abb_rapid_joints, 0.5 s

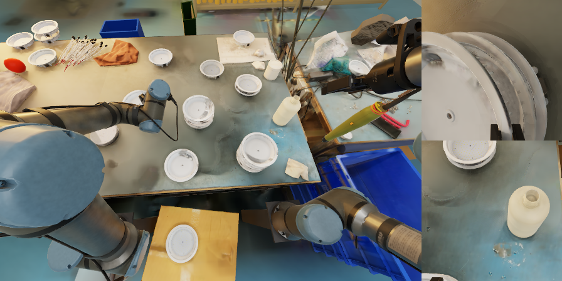R joints -72 -53 -112 -77 84 15, 372 -436 426, 48 3 -87, 3 -100 -2, 87. L joints -102 -113 -114 -26 121 36, 583 264 93, 36 42 -83, -58 -59 -55, 10. Camera 67 -12 766, 42 -7 -91, -7 -100 4
T_ROB_R: MoveAbsJ [-71.9,-53.2,-112.2,-77.3,84.2,14.9], vmax, fine, tool0;
T_ROB_R: g_MoveTo 87.0;
T_ROB_L: MoveAbsJ [-101.9,-112.9,-114.1,-26.5,120.9,35.9], vmax, fine, tool0;
T_ROB_L: g_MoveTo 9.9;

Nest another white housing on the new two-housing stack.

T_ROB_L: MoveAbsJ [-101.9,-113.9,-114.5,-25.0,120.9,35.9], vmax, fine, tool0;
T_ROB_L: g_MoveTo 34.6;
